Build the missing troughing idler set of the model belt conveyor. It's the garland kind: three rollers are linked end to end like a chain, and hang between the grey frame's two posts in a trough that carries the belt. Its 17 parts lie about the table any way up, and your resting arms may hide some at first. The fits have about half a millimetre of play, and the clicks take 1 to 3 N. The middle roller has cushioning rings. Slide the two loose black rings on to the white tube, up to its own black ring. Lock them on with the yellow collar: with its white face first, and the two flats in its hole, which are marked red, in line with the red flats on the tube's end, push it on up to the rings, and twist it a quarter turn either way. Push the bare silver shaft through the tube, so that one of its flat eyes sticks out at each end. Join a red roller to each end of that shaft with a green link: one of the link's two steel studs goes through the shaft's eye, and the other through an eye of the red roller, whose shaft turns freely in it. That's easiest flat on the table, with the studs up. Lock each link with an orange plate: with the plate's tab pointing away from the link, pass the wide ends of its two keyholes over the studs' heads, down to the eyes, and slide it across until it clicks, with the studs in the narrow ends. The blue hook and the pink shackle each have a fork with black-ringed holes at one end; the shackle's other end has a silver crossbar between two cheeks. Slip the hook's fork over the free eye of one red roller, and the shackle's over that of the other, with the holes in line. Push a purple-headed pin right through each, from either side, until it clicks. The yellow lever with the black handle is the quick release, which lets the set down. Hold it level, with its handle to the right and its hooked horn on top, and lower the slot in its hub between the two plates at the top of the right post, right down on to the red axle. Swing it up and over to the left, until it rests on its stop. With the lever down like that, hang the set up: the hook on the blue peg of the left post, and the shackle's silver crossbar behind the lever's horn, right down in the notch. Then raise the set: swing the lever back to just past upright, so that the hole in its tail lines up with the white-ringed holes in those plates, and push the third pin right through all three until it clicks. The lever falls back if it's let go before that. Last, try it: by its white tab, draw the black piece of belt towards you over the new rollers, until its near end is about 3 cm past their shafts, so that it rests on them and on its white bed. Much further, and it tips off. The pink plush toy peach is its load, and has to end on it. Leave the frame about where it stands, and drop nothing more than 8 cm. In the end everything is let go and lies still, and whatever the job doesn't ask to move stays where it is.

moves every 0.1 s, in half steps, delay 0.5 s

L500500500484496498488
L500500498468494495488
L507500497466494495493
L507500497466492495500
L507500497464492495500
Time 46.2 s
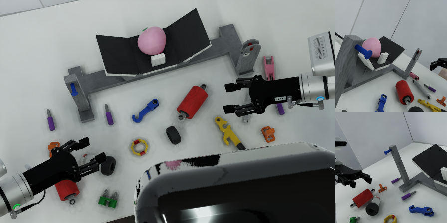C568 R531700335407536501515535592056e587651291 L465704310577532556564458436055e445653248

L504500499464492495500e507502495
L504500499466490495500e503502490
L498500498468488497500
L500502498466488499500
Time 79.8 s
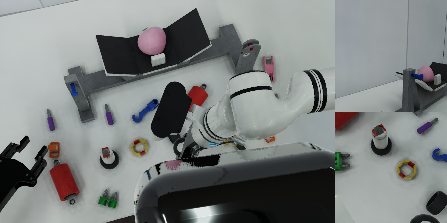C568 R507710312475596509533500594042e578633314 L436700311545520587589500454036e415635227

R438494497498498500490
R422492492
R453494491
R453496491500496502490
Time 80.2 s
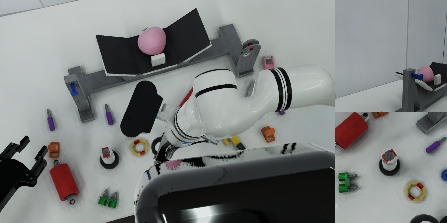C568 R496709312476597509532499595042e566632314 L436700311545520587589500454036e415635227

R444498496e446470498
R439494491e444464498
R450494495
R462500496500496500490
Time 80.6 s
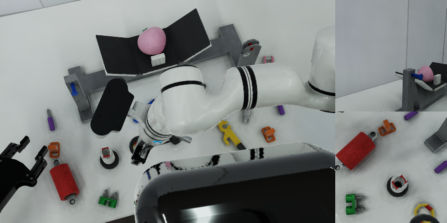C568 R485708312476597508532500595042e556629313 L436700311545520587589500454036e415635227

R471504494
R475504492
R479504493e480476501
R482502495e481472505
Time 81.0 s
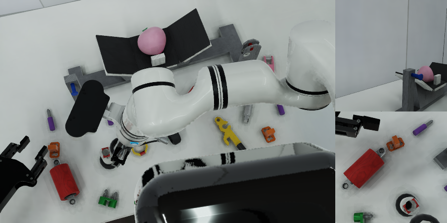C568 R475708312476597508532500595042e547625312 L436700311545520587589500454036e415635227

R484496502
R492502501
R496508497
R498510498e495488503
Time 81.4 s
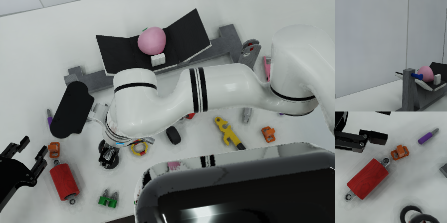C568 R470710311477597507530500595042e542623310 L436700311545520587589500454036e415635227

R498510498e495484505
R494500501
hold
hold
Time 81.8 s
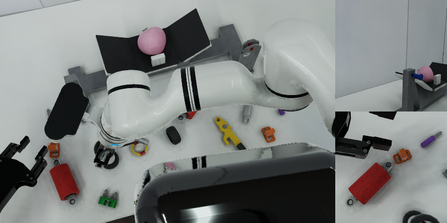C568 R468710312476597508530500595042e540620310 L436700311545520587589500454036e415635227

hold
R500502500
R500506500
R500508500
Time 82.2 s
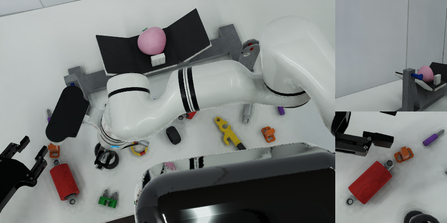C568 R468712311476597508530500595042e539619310 L436700311545520587589500454036e415635227

R500510498
R500512498e496490501
R500512498e493486503
R496504501
R498506502
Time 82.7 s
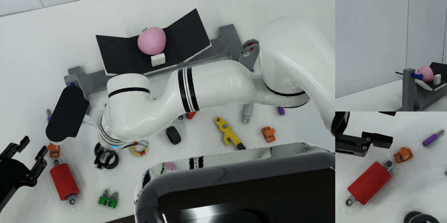C568 R468712312476597508530500595042e539619310 L436700311545520587589500454036e415635227

R500510500
R499512496
R501510496
R501510496e494490501
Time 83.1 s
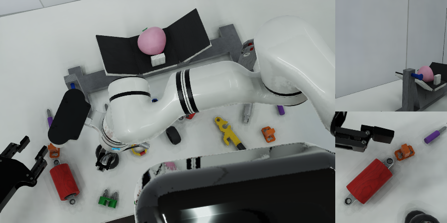C568 R468715312476597508530500595042e538618310 L436700311545520587589500454036e415635227

R500510498e494488501
R496506501
R498506502
R499508496
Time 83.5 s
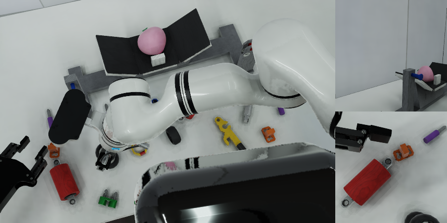C568 R468716312476597508530500595042e538618309 L436700311545520587589500454036e415635227

R501510496
R501512496
R500510498e494492499
R500510498e492490499
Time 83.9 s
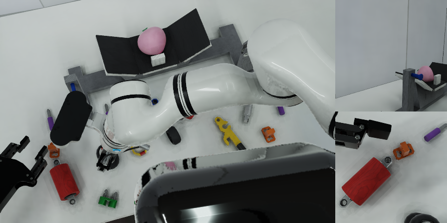C568 R468718312476597508530500595042e537618309 L436700311545520587589500454036e415635227

R496506499
R498508500
R499508496
R501510496
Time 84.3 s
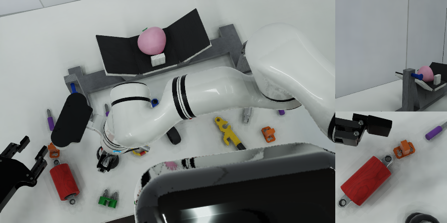C568 R469721311477597508530500595042e536618308 L436700311545520587589500454036e415635227

R501512496
R500512498
R501510496
R501510496
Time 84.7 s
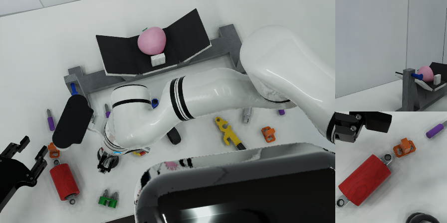C568 R468722312476597508530500595042e535618308 L436700311545520587589500454036e415635227

R501506496
R501504496
hold
hold
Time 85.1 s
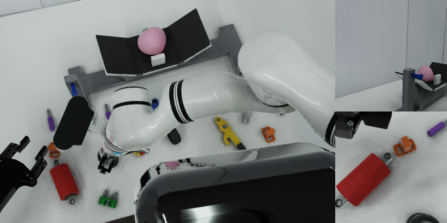C568 R468724312476597508530500595042e535619307 L436700311545520587589500454036e415635227

hold
hold
hold
hold
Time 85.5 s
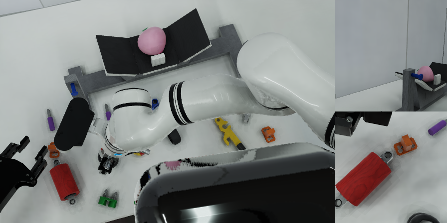C568 R468725312476597508530500595042e535620306 L436700311545520587589500454036e415635227

hold
R500500500502500500514
R500500500502500500514
R500500500500500500511
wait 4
R504482499
R509464497
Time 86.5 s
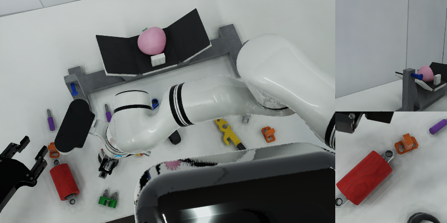C568 R468725312476597508530499595054e535619307 L436700311545520587589500454036e415635227

R511454508 L516494500492508511519
R511452510 L532490503485516522519
R530460517 L538492500484518526511
R549468526 L551500499484518524500
R546480529 L544500501487512516500
R546480527 L542500502492510513500
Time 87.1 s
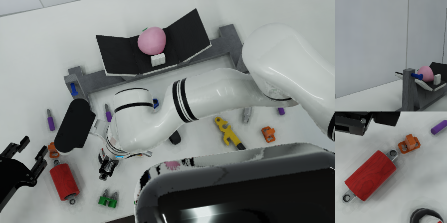C568 R470719310476597507530501595054e538616310 L439699312547522585587501451043e412631227

R559476525 L554504504492510513500
R568474534 L564500507492512513500
R542484529e550502520 L538500504495506507500
R543488525e554508514 L536502505495506507500
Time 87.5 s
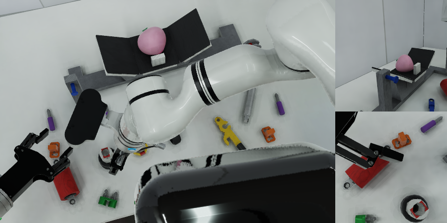C568 R477713312476597508530500595054e545610317 L450697312553538576580509441054e405620225

R560486519 L554504504492510511500
R572482531 L568496508494512511500
R545488527 L540500506495506507500
R545492525 L540508504495508507500
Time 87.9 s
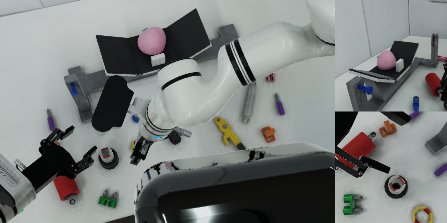C568 R488708316476597508530500595054e556607323 L461697313555545571575511435054e403617227

R558490521e568500504 L554514506492512511500
R572490531e581500502 L570510508493514509500
R547494521 L544506505495508505500
R547498521 L532526503495508507500
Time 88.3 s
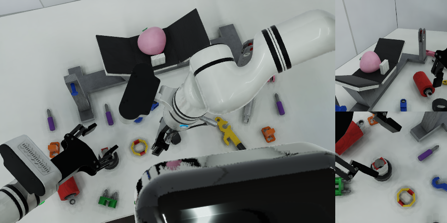C568 R499706320476597508531500595054e567607325 L471698314556552565570513429054e403617231

R558496521 L532550503492512511500
R571498527 L538552504493514509500
R548498519 L528532504495510505500
R538500514 L518528503497508504500
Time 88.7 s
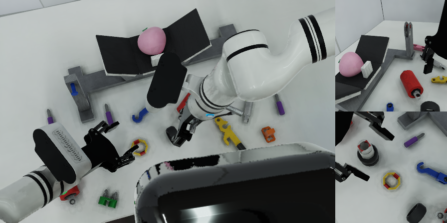C568 R510704323476597508531500595054e579605326 L482700315557558558563514424054e405620238

R535500511e540504488 L512532502497506504500
R536502514e538504488 L510530501495506503500
R531504509 L512522502498506502500
R525502508 L510516503500504502500
